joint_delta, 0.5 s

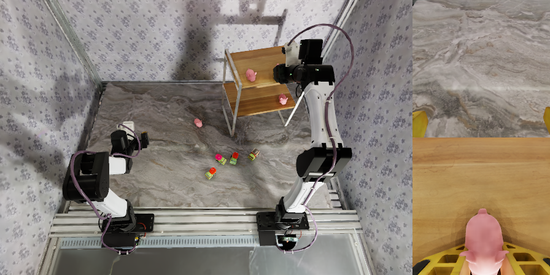R joints -2 102 117 -56 -10 -9, 479 -291 347, 75 15 -65, 19 -98 0, 22. L joints 2 90 22 40 1 1, 378 329 70, 87 5 -48, 5 -100 -1, 93. Camera -167 0 959, 51 -1 -86, -1 -100 0

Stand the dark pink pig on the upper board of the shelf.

R499502512490499499518
